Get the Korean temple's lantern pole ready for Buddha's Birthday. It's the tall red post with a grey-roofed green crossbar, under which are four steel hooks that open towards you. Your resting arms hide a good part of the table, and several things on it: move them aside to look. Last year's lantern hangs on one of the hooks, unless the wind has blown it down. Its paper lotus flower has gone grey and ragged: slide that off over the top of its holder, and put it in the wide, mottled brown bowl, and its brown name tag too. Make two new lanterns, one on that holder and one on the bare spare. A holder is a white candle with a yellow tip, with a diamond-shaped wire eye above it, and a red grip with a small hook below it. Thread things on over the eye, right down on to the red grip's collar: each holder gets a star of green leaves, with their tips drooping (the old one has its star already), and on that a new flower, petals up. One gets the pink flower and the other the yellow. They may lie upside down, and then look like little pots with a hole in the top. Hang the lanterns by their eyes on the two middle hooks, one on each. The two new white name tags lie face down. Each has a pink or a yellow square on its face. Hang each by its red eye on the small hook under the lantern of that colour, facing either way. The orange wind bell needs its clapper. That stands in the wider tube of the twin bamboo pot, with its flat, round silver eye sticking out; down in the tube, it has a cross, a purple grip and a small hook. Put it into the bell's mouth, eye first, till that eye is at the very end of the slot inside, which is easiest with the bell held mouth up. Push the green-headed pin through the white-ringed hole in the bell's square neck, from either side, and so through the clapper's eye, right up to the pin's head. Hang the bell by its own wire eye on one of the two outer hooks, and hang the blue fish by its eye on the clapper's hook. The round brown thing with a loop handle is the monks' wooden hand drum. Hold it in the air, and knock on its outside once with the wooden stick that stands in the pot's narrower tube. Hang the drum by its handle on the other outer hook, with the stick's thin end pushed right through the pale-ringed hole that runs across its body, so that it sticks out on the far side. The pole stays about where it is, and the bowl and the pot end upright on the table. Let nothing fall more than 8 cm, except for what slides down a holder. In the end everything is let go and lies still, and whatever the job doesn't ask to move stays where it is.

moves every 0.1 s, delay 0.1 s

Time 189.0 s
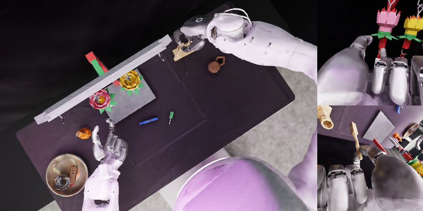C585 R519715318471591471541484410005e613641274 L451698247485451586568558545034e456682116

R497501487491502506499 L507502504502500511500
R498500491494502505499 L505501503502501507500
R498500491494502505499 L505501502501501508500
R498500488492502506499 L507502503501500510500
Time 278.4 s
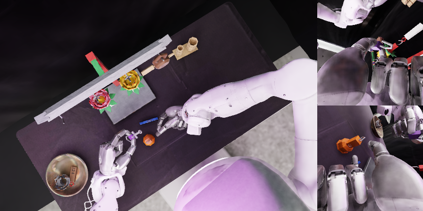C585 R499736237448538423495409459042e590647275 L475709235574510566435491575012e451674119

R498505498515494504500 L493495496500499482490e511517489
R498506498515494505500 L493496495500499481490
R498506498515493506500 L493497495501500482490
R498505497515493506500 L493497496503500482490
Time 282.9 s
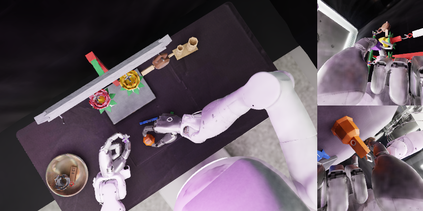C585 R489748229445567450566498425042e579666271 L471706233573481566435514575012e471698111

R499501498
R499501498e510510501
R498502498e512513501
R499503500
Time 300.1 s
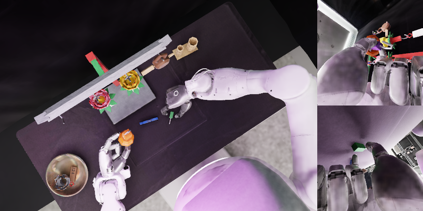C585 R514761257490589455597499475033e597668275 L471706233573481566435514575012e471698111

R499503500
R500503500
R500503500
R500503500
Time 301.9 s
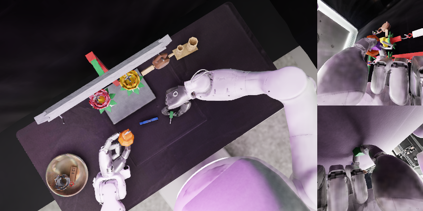C585 R514760256491589455597498476010e598668275 L471706233573481566435514575012e471698111

R500480501
R500480501
R500489501
R499497501
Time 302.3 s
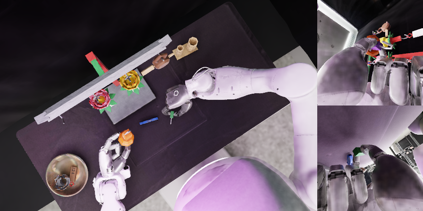C585 R514754257490589455597498476010e600665275 L471706233573481566435514575012e471698111

hold
hold
R496494499499503502493e501498500
R485480496497509505493e503491501
R474463493494515507493e504483502
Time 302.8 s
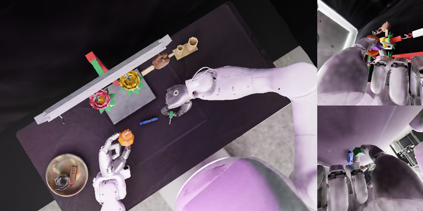C585 R511750256484587454595501470010e601662276 L471706233573481566435514575012e471698111

R471451491492520508493e506477502
R475448491490523506493e508473501
R483452491489524503493e508473500
R492461492489522501493e509476499
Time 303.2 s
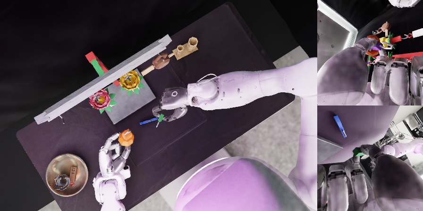C585 R500729251461578451579501439010e604653276 L471706233573481566435514575012e471698111

R499472494490517499493e508482499
R501485496494510498493e505489499
R501495499498504499493e502496500
hold
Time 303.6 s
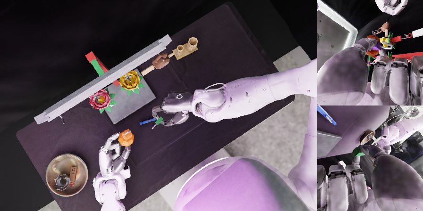C585 R500721249454573451568494427010e606646276 L471706233573481566435514575012e471698111

hold
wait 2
R493491501500502501493e497495500
R479470500498506502493e489483498
R469450496496510501493e482470496
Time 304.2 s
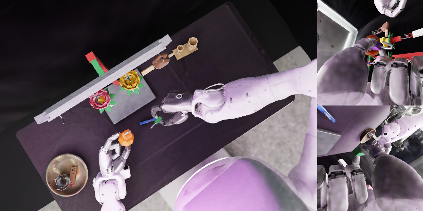C585 R495715249450572452564493424010e604642275 L471706233573481566435514575012e471698111

R469444491496511500493e481464493
R476452488497509499493e483467491
R487471490498505499493e489478493
R496490495e496491497
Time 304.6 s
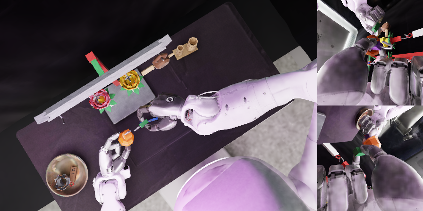C585 R485695245445570455553488416010e598631273 L471706233573481566435514575012e471698111

R499499499
hold
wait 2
R499499499499501500493
R498499498
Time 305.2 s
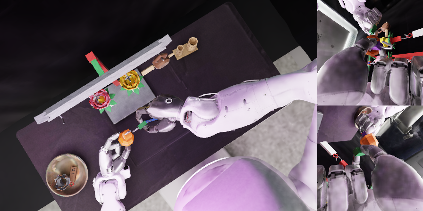C585 R485695245444570455552488416010e597629272 L471706233573481566435514575012e471698111

R498499497500502499493
R498499497499503499493
R498499498
R498500499
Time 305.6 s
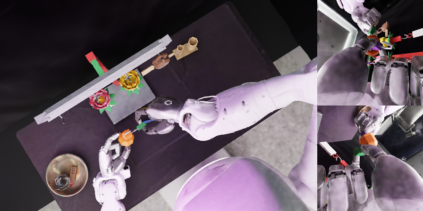C585 R484694244444570456550486414010e596629272 L471706233573481566435514575012e471698111

R498499499
R498499498
R497499498e494494497
R497499498e494493497
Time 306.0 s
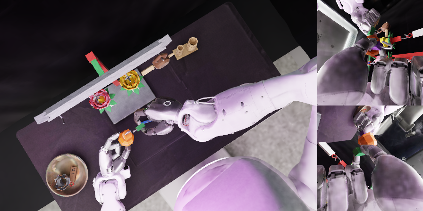C585 R483694243444570456550486414010e594629271 L471706233573481566435514575012e471698111

R497498498
R497499498
R498499498
R498499499
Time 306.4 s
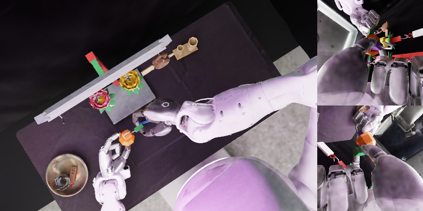C585 R482694242444570456550486414010e593627271 L471706233573481566435514575012e471698111

R497499499
R497499498
R497499498
R497499498
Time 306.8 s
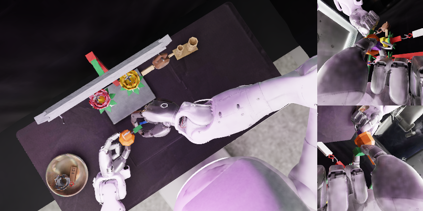C585 R481693242444570456550486415010e592627270 L471706233573481566435514575012e471698111

R497499498
R498499499
R498499499e495494497
R498499499e495494497
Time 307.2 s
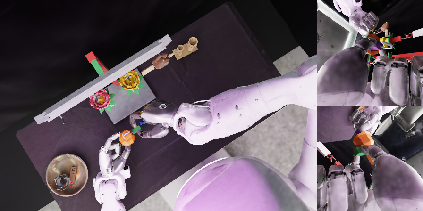C585 R480693241444570456550486414010e590627270 L471706233573481566435514575012e471698111

R497498498
R497498498
R497499499
R497499499
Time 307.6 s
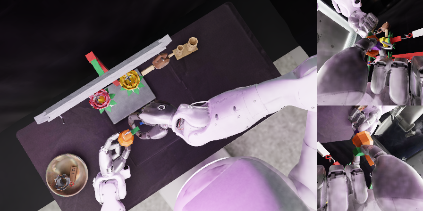C585 R479693240444570456550486415010e589625269 L471706233573481566435514575012e471698111

R498499498
R497498498
R497498498
R498499498
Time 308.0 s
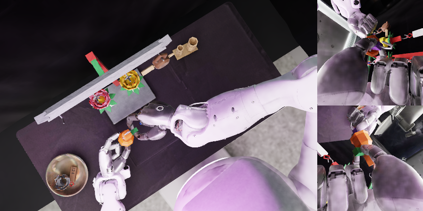C585 R477692239444570456550486414010e588625269 L471706233573481566435514575012e471698111

R498499499
hold
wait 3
R500500500500500500525
R500500500500500500525
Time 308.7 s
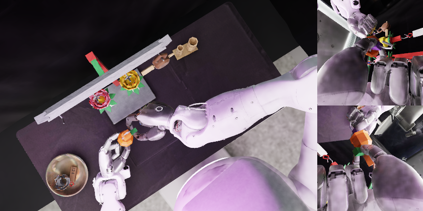C585 R477692239444570456550486414014e587625269 L471706233572481566435514575012e471698111

R500500500500500500515
R500500500
hold
hold
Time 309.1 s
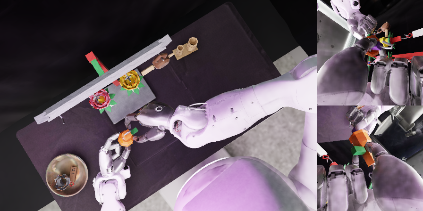C585 R477692239444570456550486414029e589625269 L471706233573481566435514575012e471698111

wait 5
R505494504
R511487508
R514484511
R516483512
R509490506
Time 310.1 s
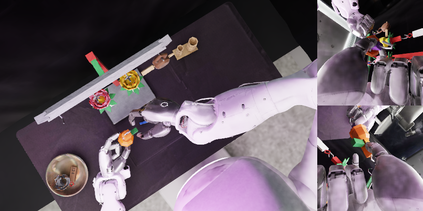C585 R483685243444570456550486414029e595623269 L471706233573481566435514575012e471698111

R502498501
hold
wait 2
L491500503500500499491e499502504
L469497510500499495491e499507514
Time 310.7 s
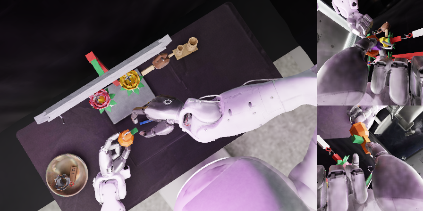C585 R483685244444570456550486414029e597622269 L469706233573480566436514575012e470699114

L446490515502499490491e498513526
L435482516505499487491e497514536
L438477513507500485491e497512539
L451479508508502487491e497508535
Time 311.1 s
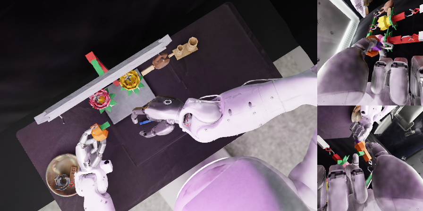C585 R483685244444570456550486414029e597622269 L444699239567463565439522576012e469703124

L471486504506502492491e498504523
L490494501503500497491e499501508
L498499500
hold
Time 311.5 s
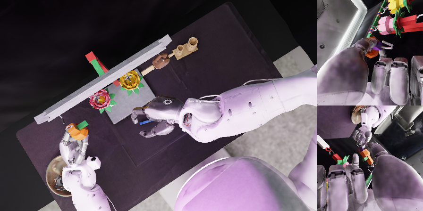C585 R483685244444570456550486414029e597622269 L436695240565455561441522578012e469705131

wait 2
L501500499501497499491
L503501498502494498491
L504503498502493498491
L504502498502494499491
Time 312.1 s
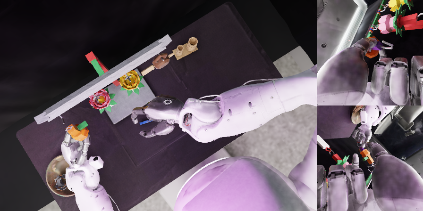C585 R483685244444570456550486414030e597622269 L437696239559452565436521574012e472707130

L504502499502495499491e517512500
L502501501501491498491e522515501
L501500503501487497491
L500500502501492498491
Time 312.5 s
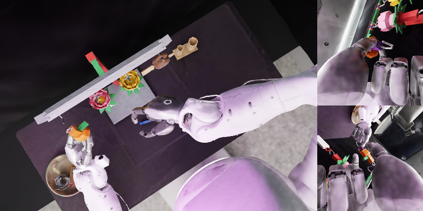C585 R483685244444570456550486414030e597622269 L438696240548449571427522565012e478711129

L501500501500497499491
L500499502500496499491
L500499503500495498491e514508506
L500499503501496498491e515509507
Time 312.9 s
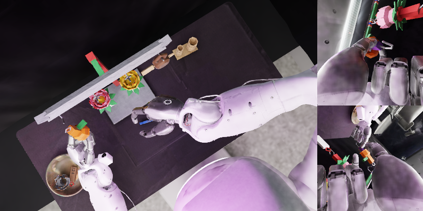C585 R483685244444570456550486414030e597622269 L438695241542448574424523560012e482713129

L500499504501496499491
L500499504500495499491
L500498503500495498491
L500499502500497499491
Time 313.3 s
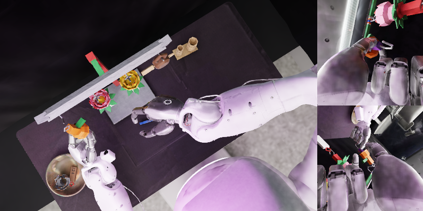C585 R483685244444570456550486414030e597622269 L438695243536446576420524555012e486715131

hold
Le506503503
Le505503503
hold
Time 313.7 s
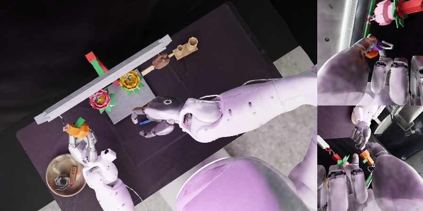C585 R483685244444570456550486414030e597622269 L438694243535446576420524554012e488716132

hold
hold
L499502503
L497503506
L497501505
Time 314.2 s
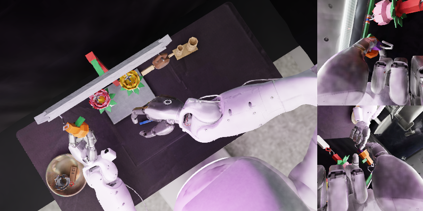C585 R483685244444570456550486414030e597622269 L437695244535446576420525554012e487716134

L497501505
L498501505
L498501505e504502509
L499501503e506503508
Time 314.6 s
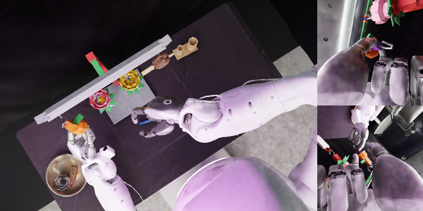C585 R483685244444570456550486414030e597622269 L436696246535446576420524554012e487716136

L499501502
L498502503
L498501504
L498501503
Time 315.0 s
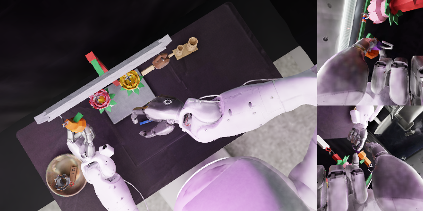C585 R483685244444570456550486414030e597622269 L435696247535446576420524554012e488717138

L499501502
L499502502
L498503503
L499503503e505502508
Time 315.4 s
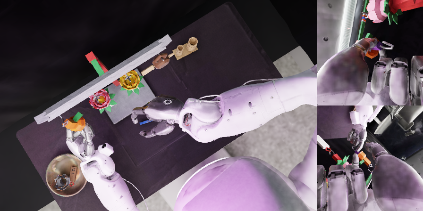C585 R483685244444570456550486414030e597622269 L435697248535445576420524555011e488717140

L499503503e506503508
L498503503
L499502502
L499502502
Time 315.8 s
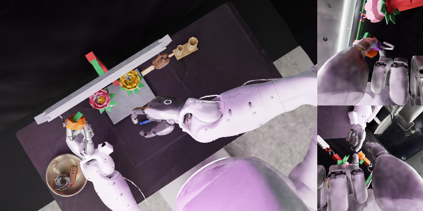C585 R483685244444570456550486414030e597622269 L434698249535446576420524555011e488717142

L499503502
L499503502
L499503502
hold
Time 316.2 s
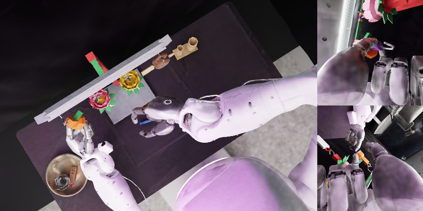C585 R483685244444570456550486414030e597622269 L434699250535446576420524554011e488717143

Le505502503
Le505502503
hold
hold
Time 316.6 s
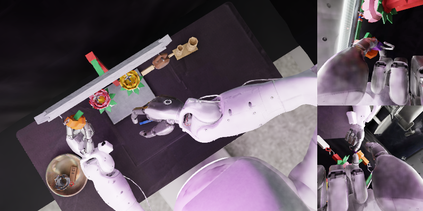C585 R483685244444570456550486414030e597622269 L434699250535446576420524554011e489717143

hold
L502500496
L504500493
L503501495
L502500496
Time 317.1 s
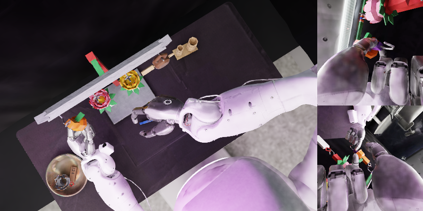C585 R483685244444570456550486414030e597622269 L435699248536446576420524555011e490718142

L503500495
L503500495
L502500495e508503499
L502500495e509503500
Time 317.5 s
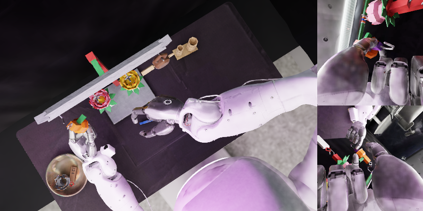C585 R483685244444570456550486414030e597622269 L436699246535446576420524554011e492718140

L503500496
L502500496
L502497496
L502493497
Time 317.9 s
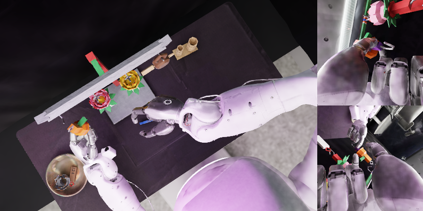C585 R483685244444570456550486414030e597622269 L437699244536446576420524555011e494719139

L502492497
L501492497
L500495498
hold
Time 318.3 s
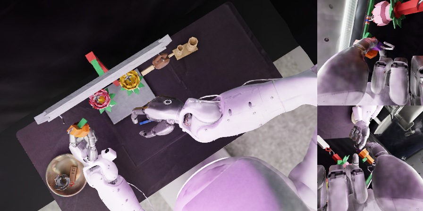C585 R483685244444570456550486414030e597622269 L438695243536446576420524555011e495719138

hold
hold
L500500499498501497492
L500499498497503495492
L501499498496504496492
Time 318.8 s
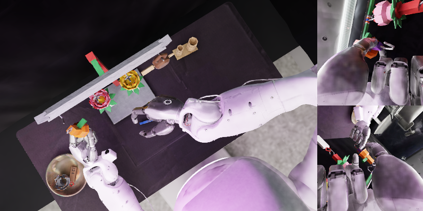C585 R483685244444570456550486414030e597622269 L438695243535446577422529556011e495719136

L501499499496505496492
L501499498496504495492
L501498498496504495492
L501499498496504495492
